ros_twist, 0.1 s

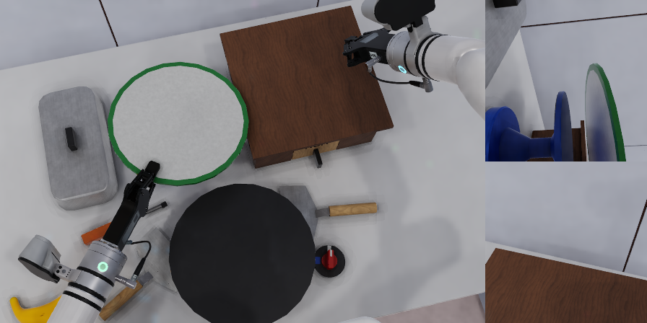R 542 -263 181, 61 20 -77, 31 -95 -1, 0. L 427 85 145, 79 -61 -12, 9 -8 99, 5. Camera 109 27 1024, 32 -8 -94, -25 -97 0

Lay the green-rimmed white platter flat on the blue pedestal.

right_twist: {linear: {x: 0.000, y: 0.000, z: 0.000}, angular: {x: 0.00, y: 0.00, z: 0.00}}
right_gripper: {position: 0.000}
left_twist: {linear: {x: -0.003, y: 0.044, z: -0.043}, angular: {x: 0.06, y: -0.02, z: 0.18}}
left_gripper: {position: 0.000}
